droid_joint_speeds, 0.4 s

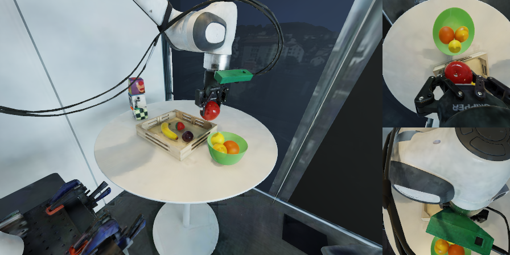R joints -16 26 0 -96 3 122 -81, 649 -172 162, 1 3 -100, -90 43 1, 73. Camera 155 -410 397, 72 48 -49, 57 -82 3

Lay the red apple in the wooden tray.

[0.22, 0.27, 0.03, 0.18, -0.02, 0.09, 0.36, 0.64]
